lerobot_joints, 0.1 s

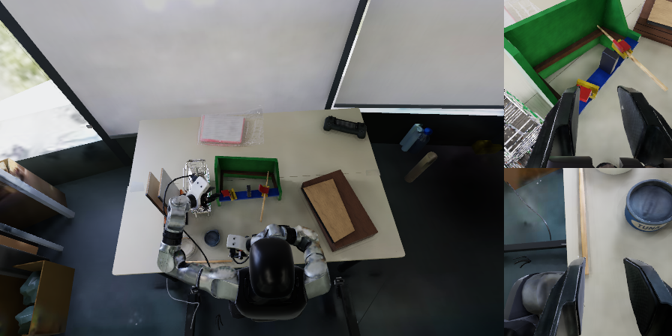R joints -57 -11 54 -21 78 71 -21, 143 135 75, 0 72 -70, 99 -8 -8, 29. L joints -51 79 -9 1 -56 59 -54, 330 184 234, 54 -65 -53, -74 -67 7, 31. Camera -99 42 1175, 49 0 -87, -3 -100 -2
{"right_j1.pos": -56.8, "right_j2.pos": -10.5, "right_j3.pos": 54.0, "right_j4.pos": -21.0, "right_j5.pos": 78.2, "right_j6.pos": 70.7, "right_j7.pos": -21.2, "right_grip.pos": 35, "left_j1.pos": -50.5, "left_j2.pos": 79.0, "left_j3.pos": -9.4, "left_j4.pos": 0.8, "left_j5.pos": -55.6, "left_j6.pos": 59.1, "left_j7.pos": -54.1, "left_grip.pos": 38}

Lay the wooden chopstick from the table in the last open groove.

{"right_j1.pos": -57.0, "right_j2.pos": -7.8, "right_j3.pos": 57.5, "right_j4.pos": -20.1, "right_j5.pos": 75.1, "right_j6.pos": 70.0, "right_j7.pos": -22.3, "right_grip.pos": 36, "left_j1.pos": -50.8, "left_j2.pos": 80.2, "left_j3.pos": -8.2, "left_j4.pos": 2.1, "left_j5.pos": -54.8, "left_j6.pos": 59.1, "left_j7.pos": -52.2, "left_grip.pos": 39}
